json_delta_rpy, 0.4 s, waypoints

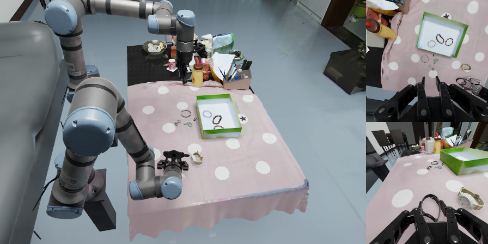R 402 -238 26, 11 80 -59, 98 -19 -7, 54. L 502 56 277, -3 0 -100, 20 -98 -1, 34. Camera 337 -904 996, 12 68 -72, 99 -17 0

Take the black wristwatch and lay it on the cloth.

{"right": {"position": {"x": 0.0, "y": 0.0, "z": -1.6}, "rotation": {"roll": 0.0, "pitch": 0.1, "yaw": 0.0}, "grip": 0.80}, "left": {"position": {"x": 0.1, "y": 0.0, "z": 0.1}, "grip": 0.38}}
